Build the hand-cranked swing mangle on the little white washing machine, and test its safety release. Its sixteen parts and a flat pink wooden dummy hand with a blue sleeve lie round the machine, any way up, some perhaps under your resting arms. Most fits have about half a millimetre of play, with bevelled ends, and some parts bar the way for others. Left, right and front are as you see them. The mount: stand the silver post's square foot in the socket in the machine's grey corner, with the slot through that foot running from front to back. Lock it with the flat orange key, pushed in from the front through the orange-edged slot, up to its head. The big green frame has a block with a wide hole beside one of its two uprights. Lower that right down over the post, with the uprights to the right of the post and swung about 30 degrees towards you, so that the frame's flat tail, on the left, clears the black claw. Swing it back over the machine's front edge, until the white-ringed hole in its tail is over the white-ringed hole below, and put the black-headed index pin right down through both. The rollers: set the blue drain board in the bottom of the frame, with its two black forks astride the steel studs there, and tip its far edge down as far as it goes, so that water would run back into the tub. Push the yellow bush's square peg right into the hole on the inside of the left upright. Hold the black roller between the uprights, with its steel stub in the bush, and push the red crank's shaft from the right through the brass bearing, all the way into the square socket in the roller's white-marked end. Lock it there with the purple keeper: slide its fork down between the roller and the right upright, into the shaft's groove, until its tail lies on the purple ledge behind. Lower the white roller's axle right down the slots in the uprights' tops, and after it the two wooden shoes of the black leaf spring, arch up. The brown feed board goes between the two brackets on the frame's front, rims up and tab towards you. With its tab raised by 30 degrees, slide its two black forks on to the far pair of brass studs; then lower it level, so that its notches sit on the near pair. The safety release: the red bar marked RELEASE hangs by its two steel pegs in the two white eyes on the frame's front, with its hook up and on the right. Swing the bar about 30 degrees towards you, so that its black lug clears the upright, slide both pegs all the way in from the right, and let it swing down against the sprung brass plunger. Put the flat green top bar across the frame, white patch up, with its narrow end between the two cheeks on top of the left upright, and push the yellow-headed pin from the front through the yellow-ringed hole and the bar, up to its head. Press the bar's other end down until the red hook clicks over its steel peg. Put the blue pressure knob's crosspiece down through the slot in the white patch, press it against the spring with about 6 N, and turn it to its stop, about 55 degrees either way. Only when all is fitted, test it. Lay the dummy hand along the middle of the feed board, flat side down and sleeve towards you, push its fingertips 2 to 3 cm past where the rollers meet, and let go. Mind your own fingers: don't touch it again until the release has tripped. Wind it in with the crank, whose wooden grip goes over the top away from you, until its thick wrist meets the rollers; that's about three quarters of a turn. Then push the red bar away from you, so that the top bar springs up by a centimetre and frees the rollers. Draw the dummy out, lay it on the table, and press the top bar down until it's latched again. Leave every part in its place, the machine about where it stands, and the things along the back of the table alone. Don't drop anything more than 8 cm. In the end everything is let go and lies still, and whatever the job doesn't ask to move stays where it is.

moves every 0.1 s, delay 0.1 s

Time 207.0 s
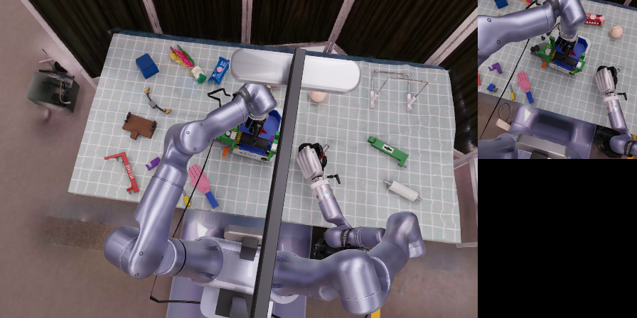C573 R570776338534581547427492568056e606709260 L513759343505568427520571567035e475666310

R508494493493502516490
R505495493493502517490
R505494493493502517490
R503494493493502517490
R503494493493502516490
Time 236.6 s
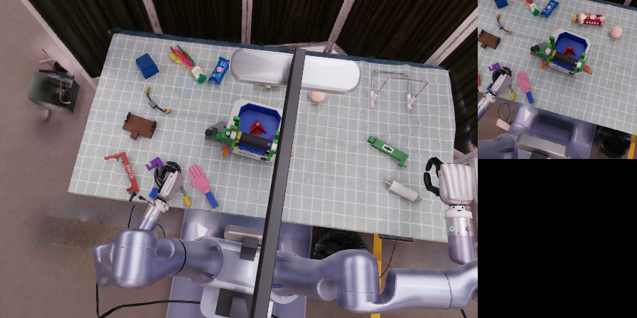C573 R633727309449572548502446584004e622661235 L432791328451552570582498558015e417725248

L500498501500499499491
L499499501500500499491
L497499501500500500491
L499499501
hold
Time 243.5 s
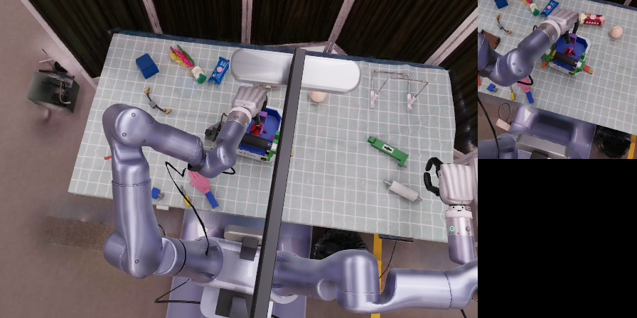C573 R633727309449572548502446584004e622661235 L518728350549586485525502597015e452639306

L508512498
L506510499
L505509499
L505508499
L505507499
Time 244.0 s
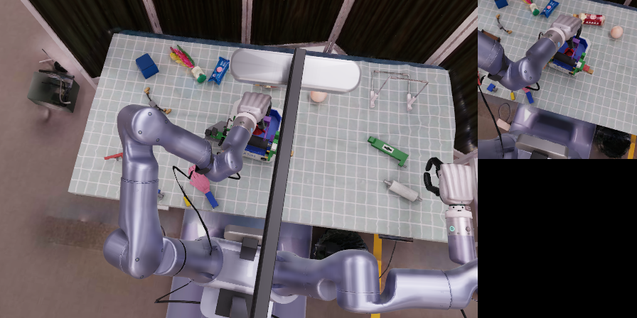C573 R633727309449572548502446584004e622661235 L522733350549586485526502597015e457644309

L504506499
L504506500
L503505500
L501503500
L500501500
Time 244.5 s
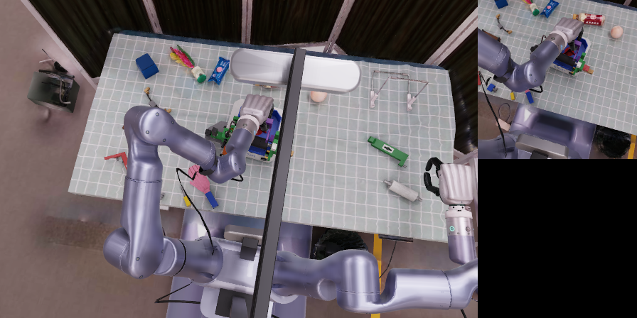C573 R633727309449572548502446584004e622661235 L523736349549586485526502597015e459646310

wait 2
L502503500
L503506499
L503507499
L503507499
L503507499
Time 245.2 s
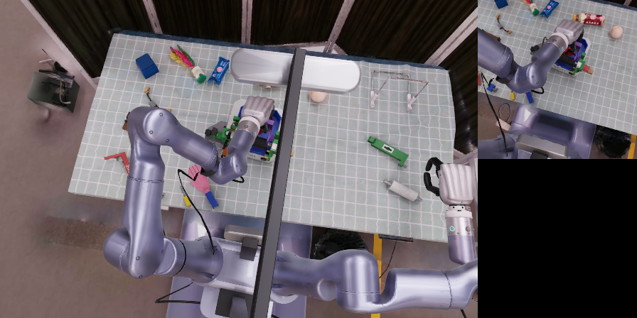C573 R633727309449572548502446584004e622661235 L524738349549586485526502597015e461648310

L504507499
L503505500
L502505500
L502506500
L503507499
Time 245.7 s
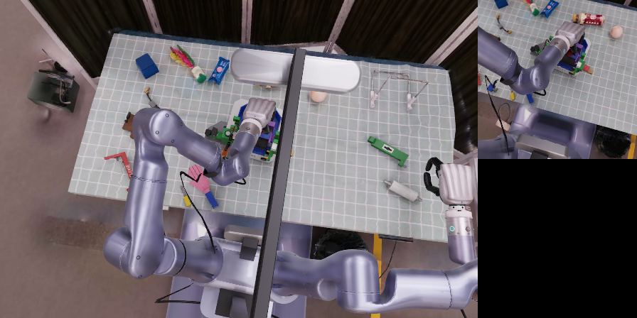C573 R633727309449572548502446584004e622661235 L525741349549586485526502597015e463650311

L503507499501501500491
L503508499
L501506500
L500506500
L500507501
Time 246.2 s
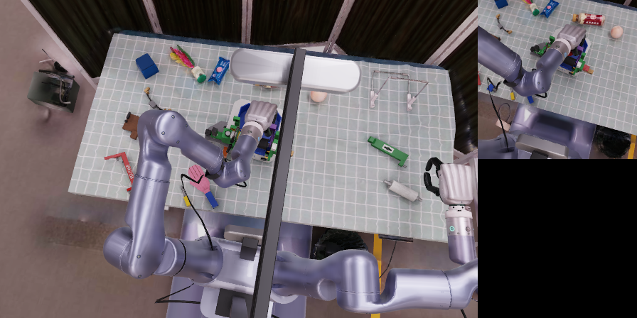C573 R633727309449572548502446584004e622661235 L527744348549586485527501596015e464653311

L500507500
L499506500
L499506500
L499507500
L500507501
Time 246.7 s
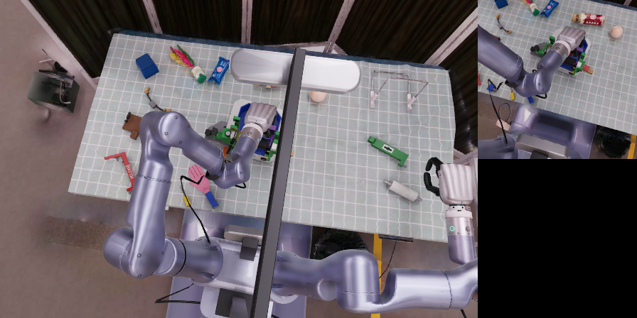C573 R633727309449572548502446584004e622661235 L527747348549586485527501596015e465656312

L500508500
L500509500
L499507500
L499506500
L500507501
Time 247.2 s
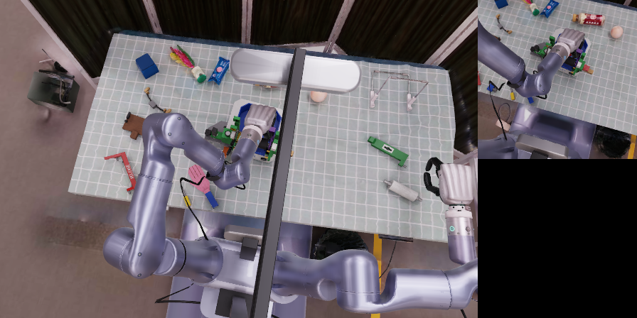C573 R633727309449572548502446584004e622661235 L526750348549586486527501596015e466659312

L500506500
L500503500
hold
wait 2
L500501500500500499491
L500501500500500498491
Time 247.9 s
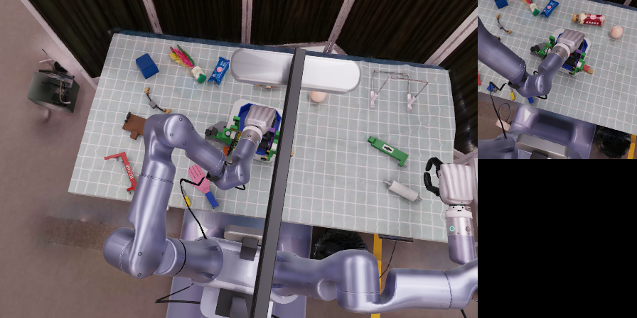C573 R633727309449572548502446584004e622661235 L527751348549586486527501596015e465660312

L498501500498500495491
L497501500497500492491
L497501500498500495491
hold
hold
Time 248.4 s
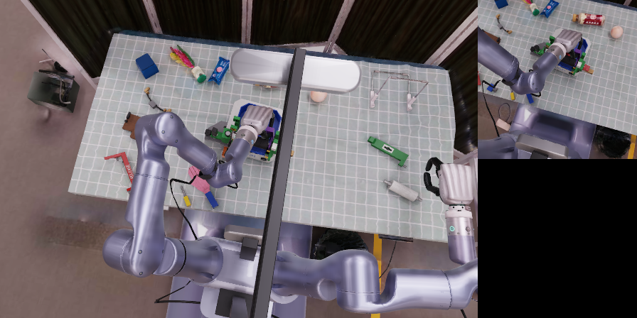C573 R633727309449572548502446584004e622661235 L526752348556581484526501596015e461662314

hold
L500500499500500500517
L500500500500500500517
L500500500500500500512
hold
hold
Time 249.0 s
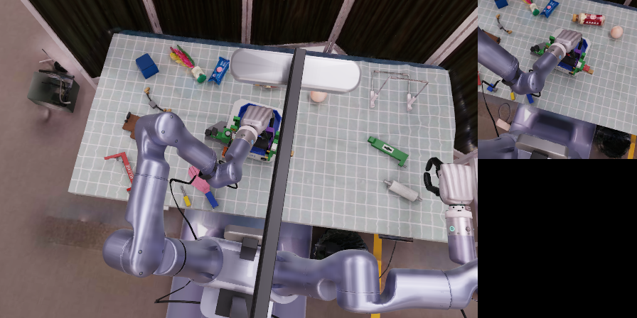C573 R633727309449572548502446584004e622661236 L526752348556581484526501596020e461662314

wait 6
R504515500495504499540 L499495500500500500515
R507529500490508498540 L498490500500500500515
R504524500492507500533 L500490501500500500509
R503524500492507500519 L500480501
R507531500490509499510 L498469500
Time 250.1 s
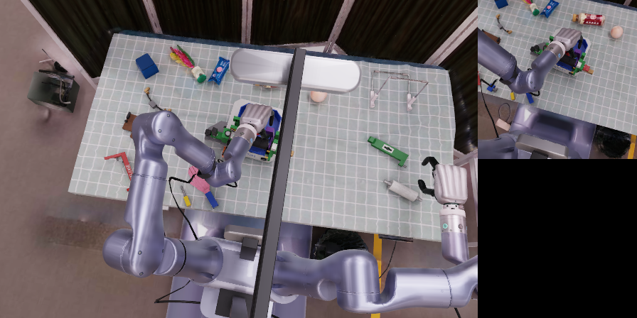C573 R635735309456578544509455589045e622661237 L525748348556581483526502597032e459659313

R503525500492507500500 L499473502
R502523500492506500500 L494479509501500500500
R505528500490508499500 L487479515501500500500
R503526500492507500500 L487478518
R501523501493506500500 L482485516502499500500
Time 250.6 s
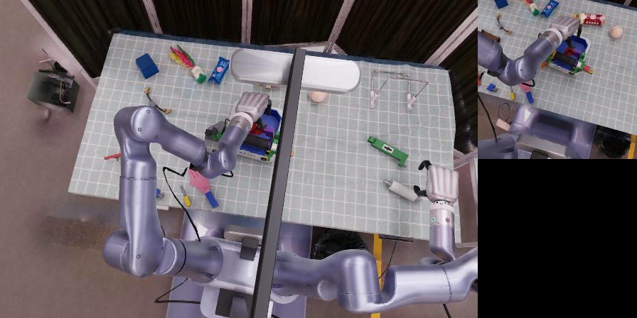C573 R639749308464586536521469593048e622662240 L521736353556582485526500597032e453648311

R503523501492507499500 L478488518503499500500
R503524501492507500500 L472488522504498501500
R501517501495505501500 L481491515503499500500
R501518501495505500500 L480492513503499500500
R502522501493506499500 L475491514503499500500
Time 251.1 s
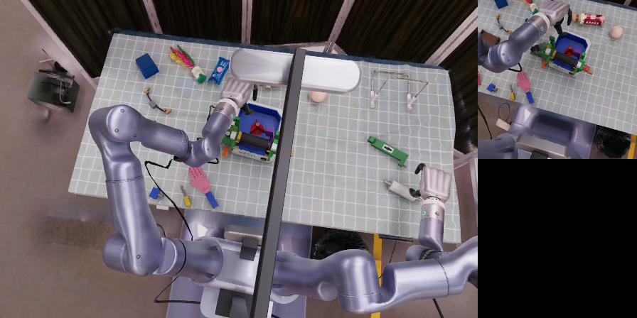C573 R642759308470591529530480593048e622665244 L510730362556582490524495597032e443644309

R501526501492507500500 L468489518504498501500
R500518501495505501500 L478492512503499501500
R498508502 L478493510503499500500
R499502501 L474492510504499500500
L466490514505498501500
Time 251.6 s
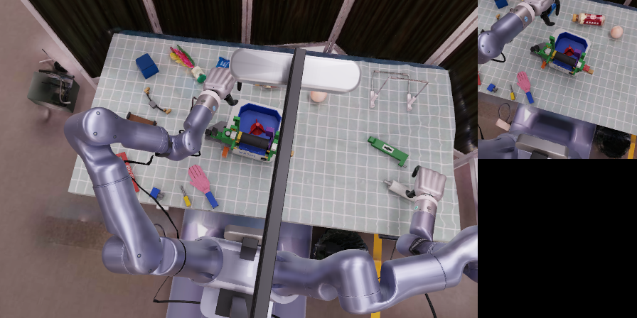C573 R643767308472593524538488592048e622669249 L498726368555583497522489597032e434642306

L477493509503499500500
L476494507503498500500
L471493506504499500500
L464491509505498501500
L475494506503498501500
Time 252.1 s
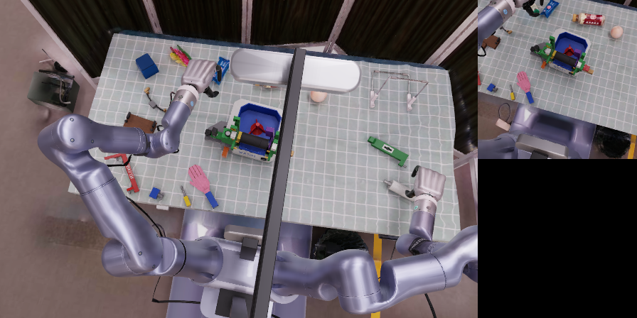C573 R642767308472593524538488592048e622669249 L483722373555583505519482597032e424641301

L476496503503499500500
L471495501503499500500
L463494503504498501500
L476495502503499501500
L475497499503499501500
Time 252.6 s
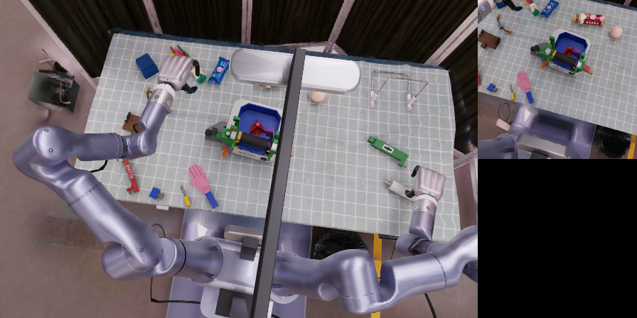C573 R642767308472593524538488592048e622669249 L468719375554583511516477596032e415641294

L470496497504499500500
L462496497505498501500
L475496498504499501500
L476497496503499501500
L471497494504499500500
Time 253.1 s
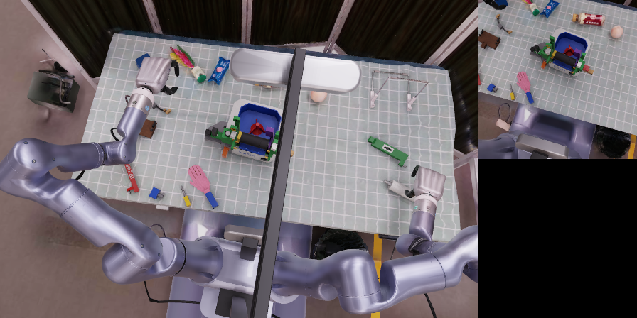C573 R642767308472593524538488592049e622669249 L453718373553583517514471595032e407641288

L463497493505498501500
L474498494503499501500
L474499493503499501500
L471500490504499501500
L464501488504498502500
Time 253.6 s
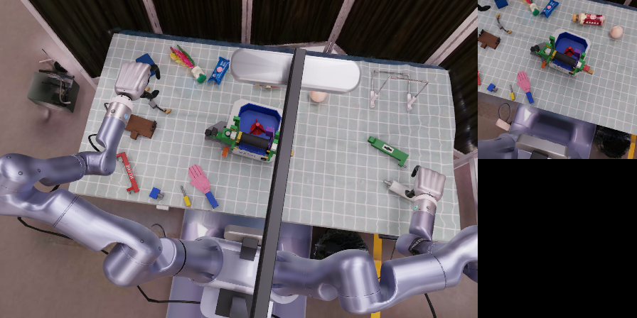C573 R642767308472593524538488592049e622669249 L439717370553581524512465593032e402642281

L475500491503499501500
L475500490503499501500
L472500487504499501500
L465503484504498501500
L477502488503499501500
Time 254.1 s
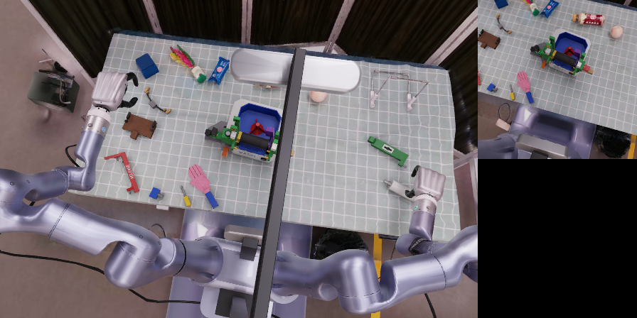C573 R642767308472593524538488592049e622669249 L424717364551580531509459591032e397644274

L479503487502499501500
L475502484503499500500
L468505481503498501500
L479504486
L480503486502499500500
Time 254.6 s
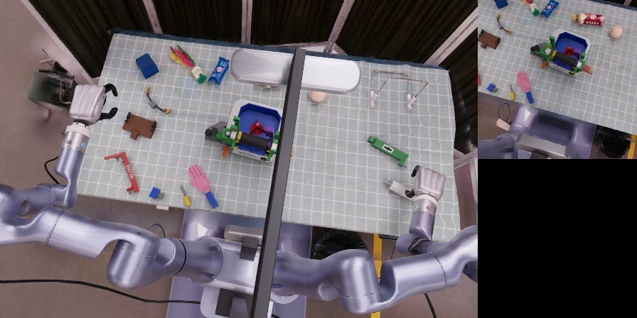C573 R642767308472593524538488592049e622669249 L410719356549579536508455589032e394647269

L476504482504499500500
L471507479503498500500
L481505484
L486503486502500501500
L488504487
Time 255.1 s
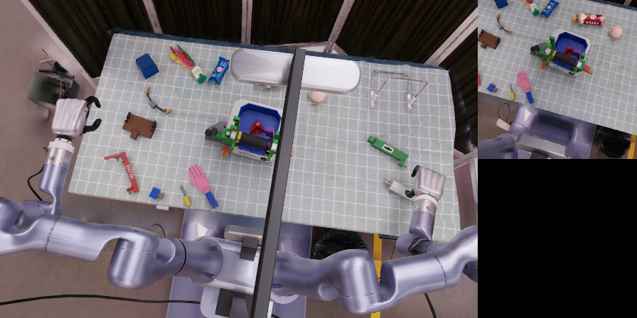C573 R642767308472593524538488592049e622669249 L399720347548578541506451587032e391651264

L488505487501499500500
L491503490
L493503491
L494503493501500500500
L496503494
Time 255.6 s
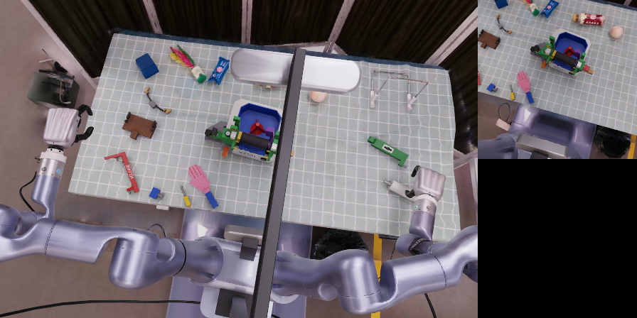C573 R642767308472593524538488592049e622669249 L394722342547577542506450586032e390654262

L496502495
L496501495
L496502495
L497502496501500499500
L499501498
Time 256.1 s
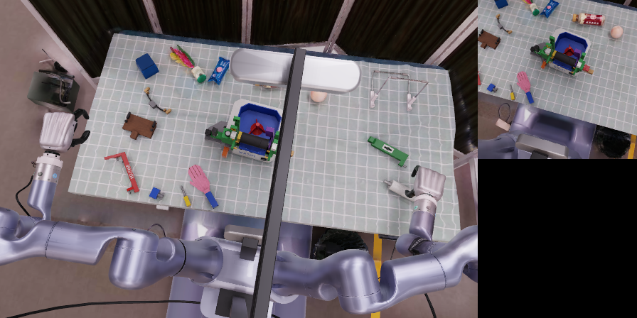C573 R642767308472593524538488592049e622669249 L391723340547577543505449586032e389655261

hold
hold
hold
R504514500495504499500
R507529499490508498500
R502524501493506500500
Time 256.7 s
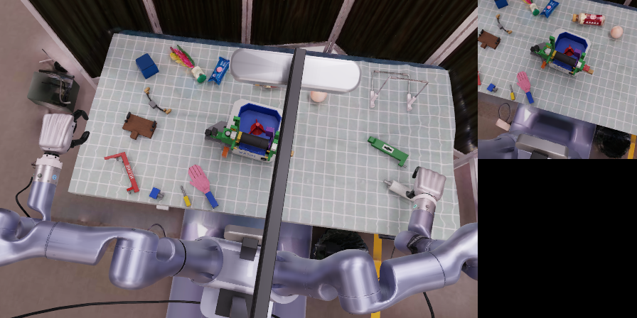C573 R645773308476595518543494590049e622671251 L391723339548576543505448585033e389656260

R499521502495504500500
R502521501495504499500
R499522502496504500500
R498517502
R496514502
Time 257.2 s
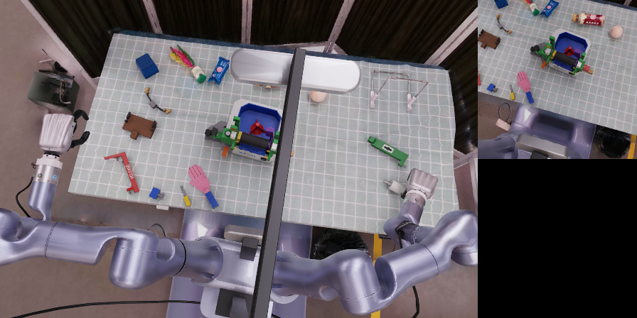C573 R645782308478597513548499588049e620678257 L391723339548576543505448585033e389656260

R497511501
R498509501
R499506500
R499506500
R500506500
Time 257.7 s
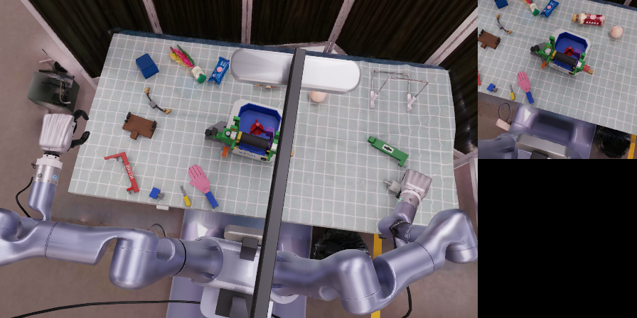C573 R643787309477596513548500588049e619683259 L391723339548576543505448585033e389656260

R499507500
R499505500
R500503499
hold
R501500499500500500461
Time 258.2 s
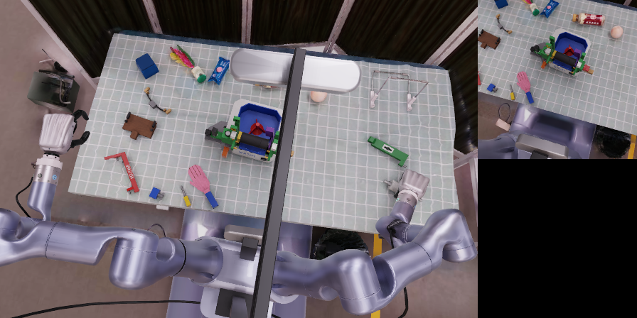C573 R643789310477597513548500588049e618685259 L391723339548576543505448585033e389656260

R500500499500500500461
R500500499500500500485
R501500499500500500484
R501500499500500500484
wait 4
R500485499
R500471500
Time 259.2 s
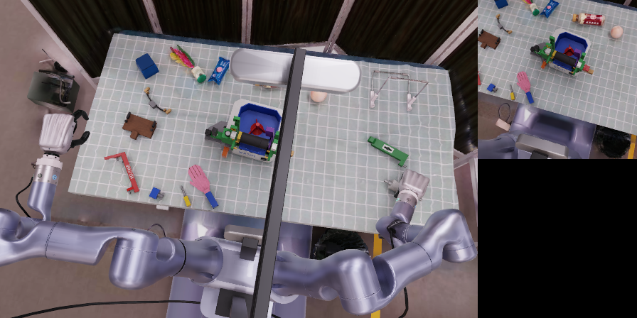C573 R643788309477596513548500588035e618683259 L391723339548576543505448585033e389656260

R502457514499498499490
R502450525498497499490
R491451536498496499490
R481456539497496499490
R468462539497496500490
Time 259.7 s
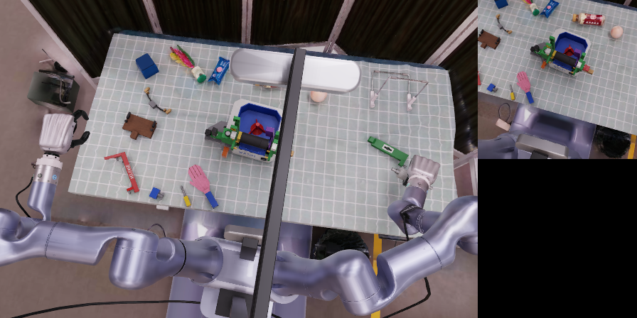C573 R641768318477597507545504589035e616664264 L391723339548576543505448585033e389656260

R464464537498497500490
R465472530498497501490
R469478524499497501490
R471481519499498500490
R480487513
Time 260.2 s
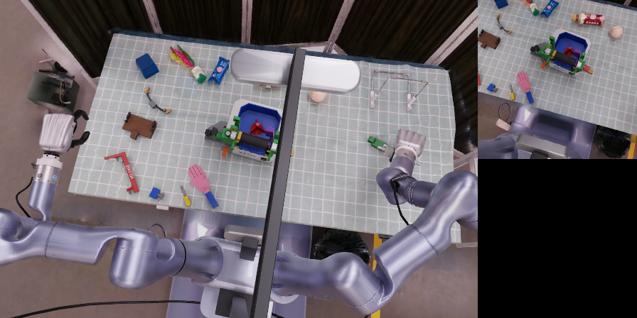C573 R625755332477597501541509591035e606650274 L391723339548576543505448585033e389656260

R479487512499498500490
R475486512498498499490
R467483517499497500490
R478489512
R477489510499499500490
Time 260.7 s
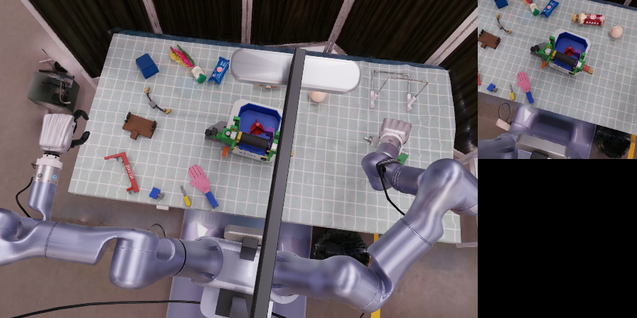C573 R612748338477597498537511592035e597643279 L391723339548576543505448585033e389656260

R472488509
R464486514499498500490
R476491509
R476491508500498500490
R472490507499498500490
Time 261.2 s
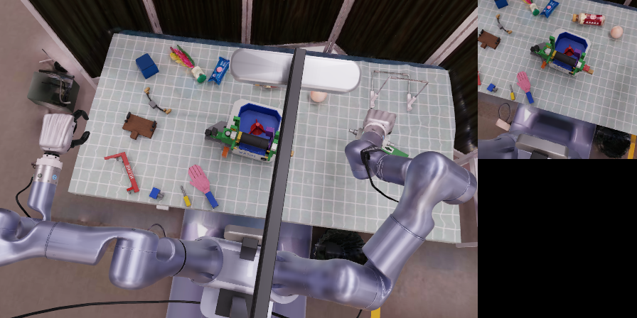C573 R600743342477597494537514592035e590640282 L391723339548576543505448585033e389656260

R463488510499497500490
R475492508
R475493506499499500490
R471491504
R461489508499498500490
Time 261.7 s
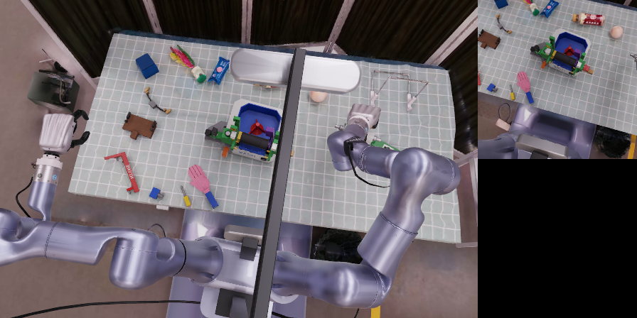C573 R587739344477597491535516592035e583638285 L391723339548576543505448585033e389656260

R474493505e490501505
R474493504499498500490e491502505
R471493502
R462491504499498500490
R474494502
